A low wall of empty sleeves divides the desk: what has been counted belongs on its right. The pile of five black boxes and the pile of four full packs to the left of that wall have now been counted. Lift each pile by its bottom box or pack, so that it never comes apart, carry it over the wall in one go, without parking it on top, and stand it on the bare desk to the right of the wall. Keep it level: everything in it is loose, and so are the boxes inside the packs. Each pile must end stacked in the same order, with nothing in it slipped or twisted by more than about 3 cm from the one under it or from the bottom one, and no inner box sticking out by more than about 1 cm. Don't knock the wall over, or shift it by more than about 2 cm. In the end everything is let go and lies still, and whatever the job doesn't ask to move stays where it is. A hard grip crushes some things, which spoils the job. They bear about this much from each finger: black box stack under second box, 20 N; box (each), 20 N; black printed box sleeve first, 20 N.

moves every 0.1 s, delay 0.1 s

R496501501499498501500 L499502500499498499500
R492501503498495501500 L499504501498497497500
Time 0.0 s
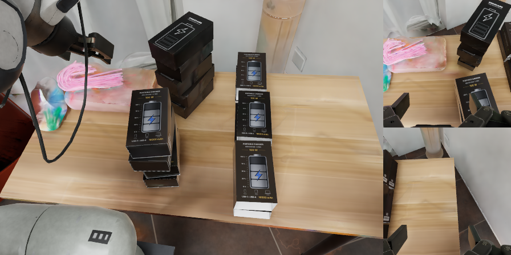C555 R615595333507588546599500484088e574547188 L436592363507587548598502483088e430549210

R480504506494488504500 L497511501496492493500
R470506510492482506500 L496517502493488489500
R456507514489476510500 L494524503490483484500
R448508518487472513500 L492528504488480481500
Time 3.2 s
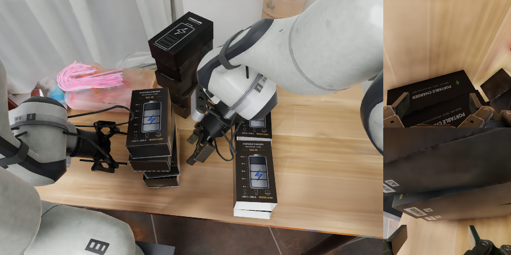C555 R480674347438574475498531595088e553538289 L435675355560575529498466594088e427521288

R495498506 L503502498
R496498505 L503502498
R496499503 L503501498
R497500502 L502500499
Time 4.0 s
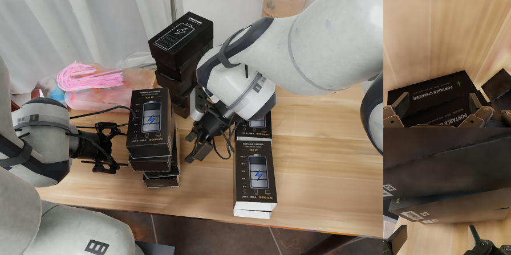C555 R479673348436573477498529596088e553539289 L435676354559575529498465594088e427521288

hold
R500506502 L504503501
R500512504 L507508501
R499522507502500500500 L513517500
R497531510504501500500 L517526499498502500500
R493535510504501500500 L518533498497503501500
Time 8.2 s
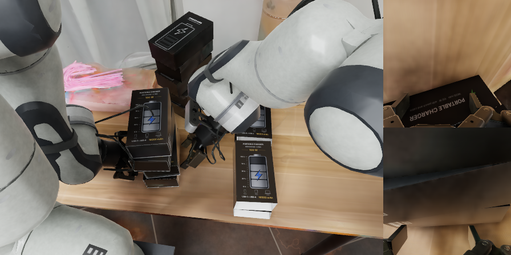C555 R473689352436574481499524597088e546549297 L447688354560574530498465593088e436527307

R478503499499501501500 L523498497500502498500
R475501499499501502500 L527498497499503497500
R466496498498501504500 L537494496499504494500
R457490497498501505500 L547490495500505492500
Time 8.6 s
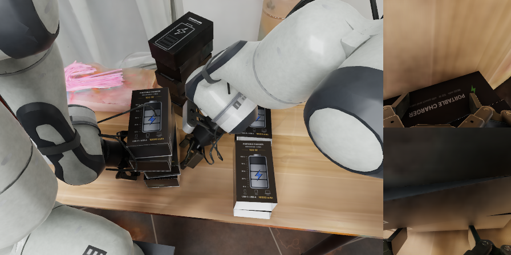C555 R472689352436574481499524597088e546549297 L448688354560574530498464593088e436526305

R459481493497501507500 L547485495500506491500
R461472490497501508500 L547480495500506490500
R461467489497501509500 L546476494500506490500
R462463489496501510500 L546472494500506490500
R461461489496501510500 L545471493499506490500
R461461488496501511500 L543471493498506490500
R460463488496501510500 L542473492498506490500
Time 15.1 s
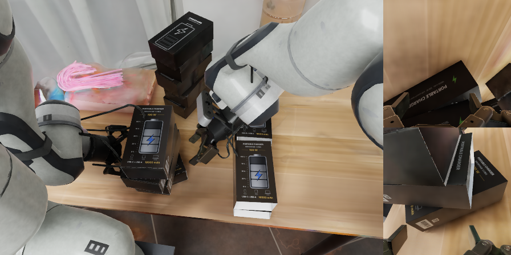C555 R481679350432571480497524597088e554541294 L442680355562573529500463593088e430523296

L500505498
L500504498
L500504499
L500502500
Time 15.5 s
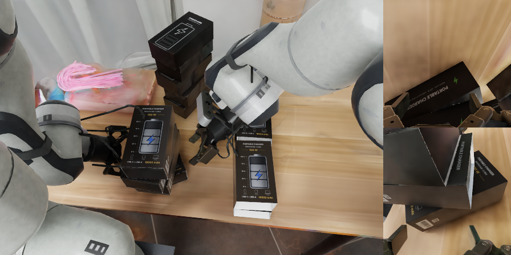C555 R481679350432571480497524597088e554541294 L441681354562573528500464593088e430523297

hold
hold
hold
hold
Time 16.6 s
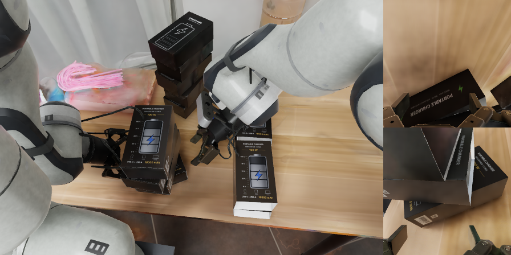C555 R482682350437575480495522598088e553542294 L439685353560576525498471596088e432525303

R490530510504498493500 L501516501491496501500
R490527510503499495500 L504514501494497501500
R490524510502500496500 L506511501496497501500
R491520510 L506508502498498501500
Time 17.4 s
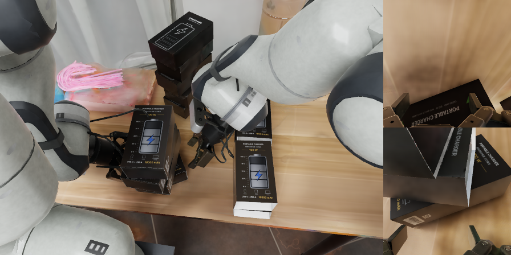C555 R479686351440578481495520598088e550545295 L442689353560577519498477597088e434528309

R491514503501508499500 L505502509500503501500
R492514501501511499500 L502502510500506501500
R494513498501513499500 L502502509500509501500
R496512496501514499500 L503502509500512501500
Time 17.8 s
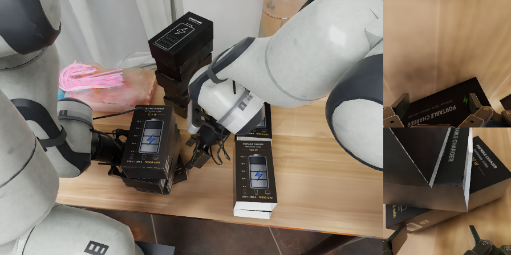C555 R478688351439578486503520598088e549545295 L442689355561578517504476597088e435528310

R496509493501514499500 L504502509499512500500
R494506491501514500500 L504502508499513500500
R493503490501513500500 L505502508499513500500
R493501489502513501500 L506502507499513500500
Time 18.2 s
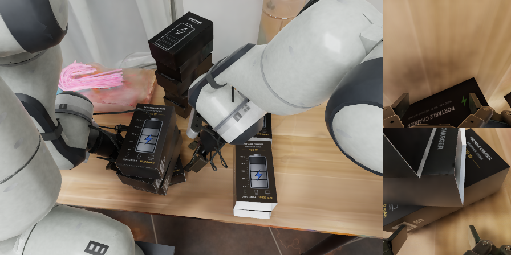C555 R478690350439579494517520596088e548545293 L442689357562578509516476596088e435530312

R493499489502513501500 L506502507499513500500
R494499489502513501500 L507502507498513500500
R494499489501512500500 L507502507498513500500
R494499490501512500500 L508502507499513500500
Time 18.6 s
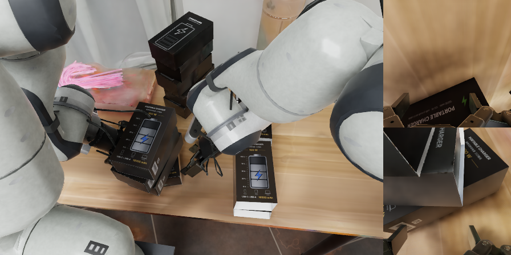C555 R477690347438579503531520593088e547544291 L443689359563578500530476592088e436532315

R493499490501512500500 L508502507499513501500
R493499490502513500500 L508502507499513501500
R492499490502513500500 L509501507499513500500
R492499490502512500500 L509501506499512500500
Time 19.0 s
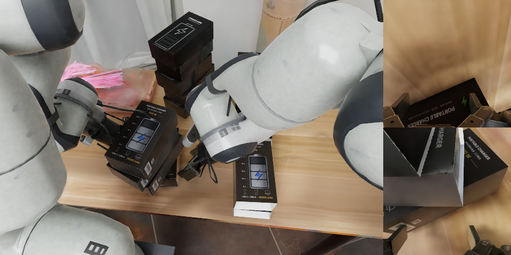C555 R476690346439579511542520589088e546543289 L444689361562578493540476588088e437533318

R492498491501511500500 L509502506499512500500
R493498493501509500500 L508502505499510500500
R494498495501508500500 L507501504499509500500
R495498497501506500500 L506501503499507500500
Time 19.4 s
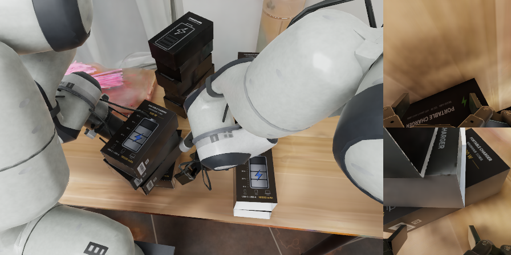C555 R475690343441579517551520584088e545543287 L445690363561578486549476584088e439534320

R496499498502504500500 L505501502500505500500
R496499499502503500500 L505501501500503501500
R496499500 L504500501
R496499500 L504500500
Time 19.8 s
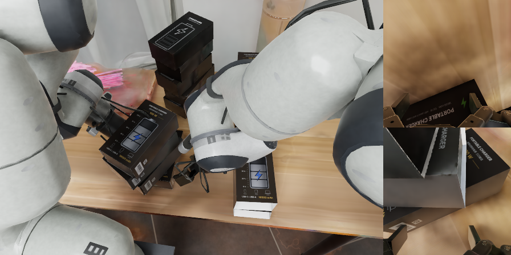C555 R475690343441579518553520582088e544542286 L445690363561578484552477582088e439535321

R496499500 L504500500
R497499501 L504500500
R497499502
R498499503
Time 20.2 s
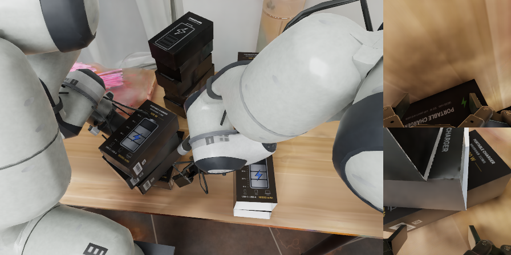C555 R474690342442579520554519582088e544542286 L447690363560578483553476581088e440535321

R499499504
R499500504 L497500500
R499500504 L497500500
R499500503 L497500500
R499500503 L497500500
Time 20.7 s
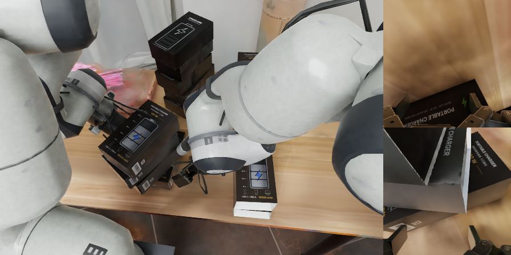C555 R474690342442579520554519582088e544542286 L447690363560578483553477582088e440535321

L498500500
hold
R501502499
R501503499
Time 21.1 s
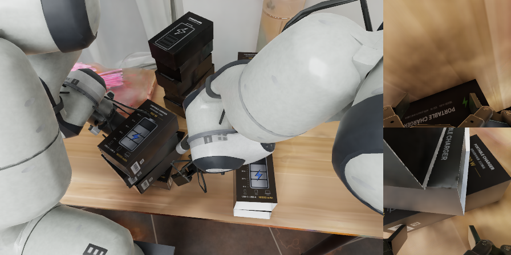C555 R473690343442579520554519582088e544542286 L446690363560578483553477582088e440535321

R501503499
R501503499
R501503499
R501503499
R501503499
R501502499
R501503499
R501502499
R501502499
R504501498 L497498500
R506499498 L495496501
R508493496 L492491501
R510487494 L491486502
R508479490498502501500 L492478502501502498500
R506471485497504502500 L494470501502504497500
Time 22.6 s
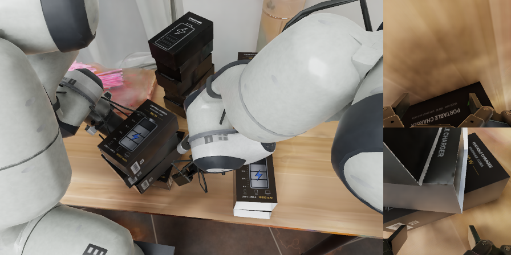C555 R474689343442579521555519581088e545541285 L442689362558579481555479581088e439534319

R500464480496506503500 L497464499503506495500
R495460474495508504500 L498462496504507494500
R489461471495509505500 L500465491504508494500
R484464468494509505500 L501468486504508494500
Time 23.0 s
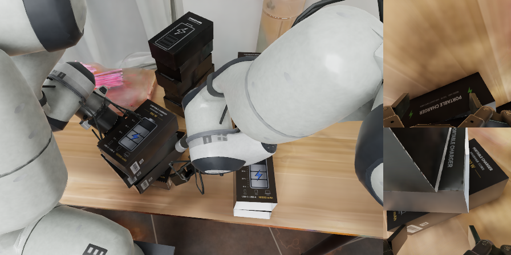C555 R471682339441578522561525575088e546538282 L440681361558579478561476576088e437531314

R482471470495507505500 L504474481504507494500
R481477472495506503500 L506478479504506494500
R484483479497504502500 L508483480504505495500
R485486487498503501500 L510486481504503495500
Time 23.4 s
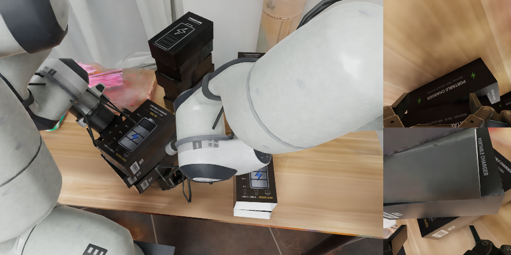C555 R465678332440577522564530571088e547536279 L440678357558578476564475573088e435528310

R488488495 L510489485504502496500
R490490500 L509491489504502497500
R494492500 L506492494504502497500
R497494499 L504493497504501498500
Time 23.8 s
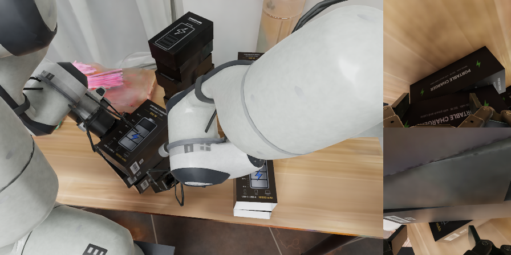C555 R462676332439576523564530571088e546536277 L442677353559577475564474572088e435527307

R498496498 L503493500504501498500
R499496497 L503493500504501498500
R499496497 L503493501504501498500
R499496497 L503493501504501498500
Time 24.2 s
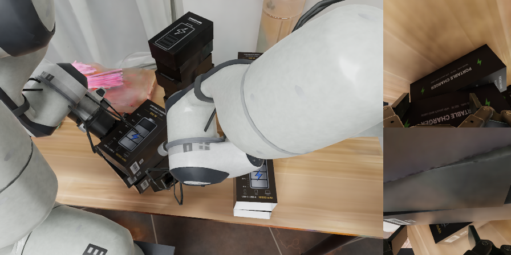C555 R462676332439576523565531570088e546536277 L442677352560577475564473572088e434527306

R499496498 L502494501503501499500
R499497499 L502495501
R500497500 L501497500
R501497500
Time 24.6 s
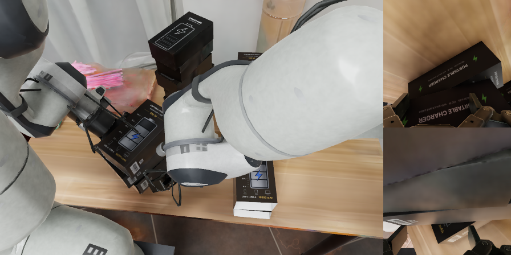C555 R461676331440577523565531570088e546536277 L443675353560577477564470570088e434526304

R501498500
R501498500 L498502500
R501498500 L499502500
R501498500 L499502501
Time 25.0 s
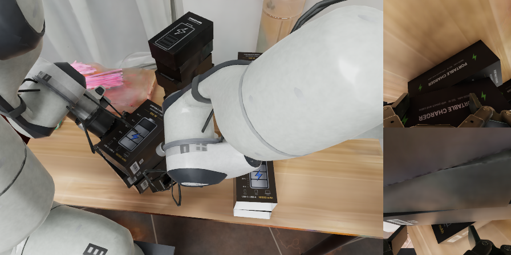C555 R461676331440576523565531570088e546536277 L443675353560577477564470570088e433525303

R501498500
R502499500
R502499499
R502500499 L499502501
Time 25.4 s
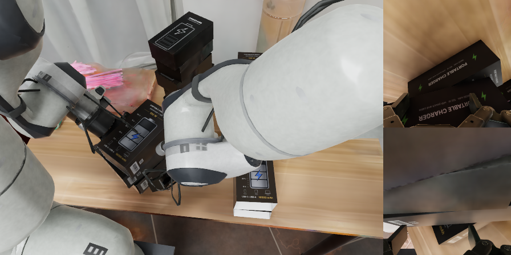C555 R461675331440576523565531570088e546536277 L443675353560577477565470570088e433525303

R502501499 L499502501
R502501499
R502501499
hold
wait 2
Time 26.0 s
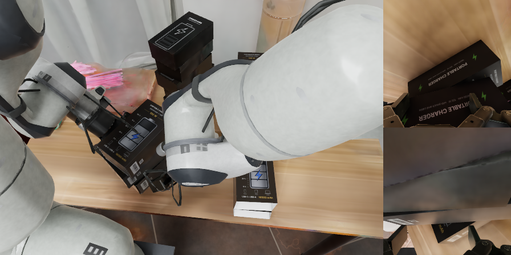C555 R462676331440577523565530570088e546536277 L443675352560577477565470570088e433526304

hold
hold
hold
hold
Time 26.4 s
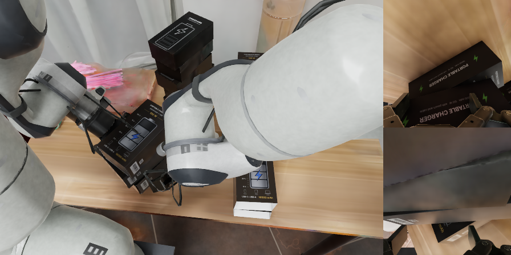C555 R462675331440577523565530570088e546536277 L443675353560577477565471570088e434526304

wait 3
R495504504 L504499498501499499500
R491509507 L507500496502498499500
R489508509 L509501493
R488508510 L511501491501499498500
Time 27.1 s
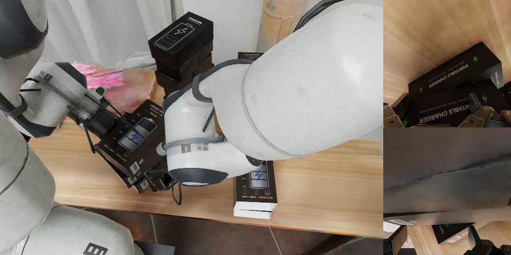C555 R461675332439576522564531570088e546536277 L443676352560577476565471570088e434526304

R485506512500500501500 L514500488500499498500
R483505514501500502500 L516499487500499497500
R482504516501501502500 L519498484499499496500
R478502519502501503500 L523498479498500495500
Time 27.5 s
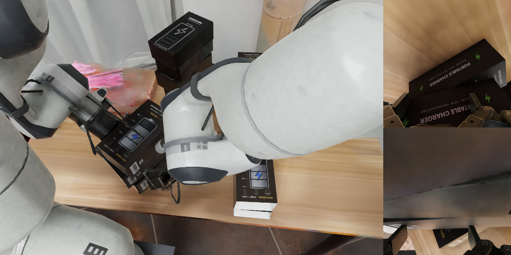C555 R460674332438576522564531570088e546536277 L444676351560577476565471570088e434526304

R474499523502501504500 L527498475497500494500
R470496526503501506500 L531498470496501493500
R470496526503500505500 L531498470496501493500
R470497526503500505500 L531498470496501493500
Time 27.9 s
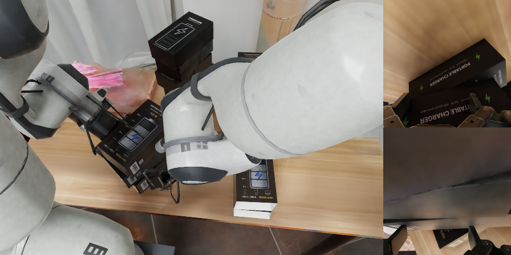C555 R460674332438575522564532569088e546536277 L444676351560577476565471570088e434526304

R470497526503500505500 L531498470496501493500
R470497526503500505500 L531498470496501493500
R470497526503500505500 L531498470496501493500
R470497526503500505500 L531498470496501493500
R470497526503500505500 L531498471496501493500
R470497526503500505500 L531498471496501493500
R471495526504499504500 L533495471497500492500
R472493526505499503500 L535492471497500491500
R472494526505499503500 L535490471498499490500
R471495525505499502500 L536488472498498490500
R471495525505499502500 L537485473499498489500
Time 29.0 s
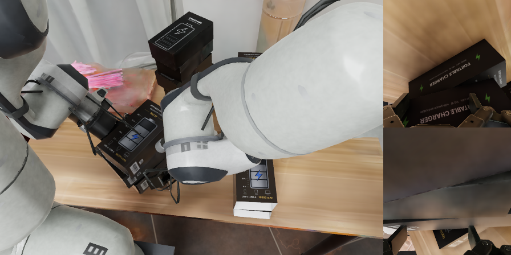C555 R460674333438575522564532570088e546536277 L444676351560576476565471571088e434526304

R471495525505499502500 L538482474499497489500
R472489524504500504500 L538480473498498490500
R473483523504501505500 L537478471496499490500
R474481522503501505500 L538476471496499490500
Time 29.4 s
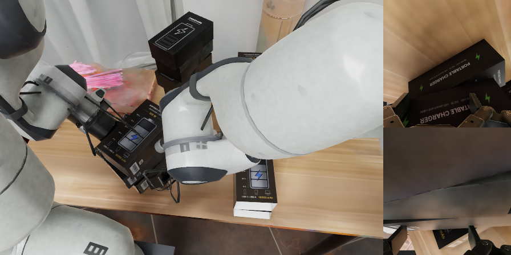C555 R460674333439576522564531570088e546536277 L443676351561576477564470571088e433526304

R476479520503501505500 L538474470495499490500
R476477520503501505500 L538473469495499490500
R476477519502501505500 L537473468495500490500
R476478518502501505500 L537474467494500490500
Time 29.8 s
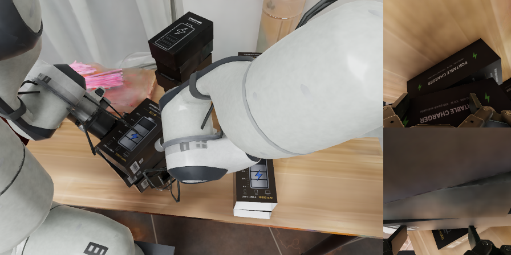C555 R461673333439576523564530571088e547535276 L444674352561576479563468571088e433525302

R476478517502501506500 L536475466494500490500
R476480517502501506500 L536477466493500491500
R475481517502501506500 L536478466493500491500
R475482517502501506500 L535479466493500491500
